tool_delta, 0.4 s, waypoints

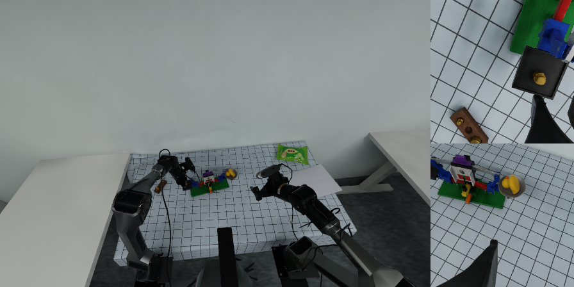R 178 659 351, -30 73 61, 89 -1 46, 91. L -199 835 470, 11 99 11, 49 4 -87, 26. Camera 984, -2 75 66, 100 3 0

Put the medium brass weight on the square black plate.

R500500499500500501501 L499498494500500496501
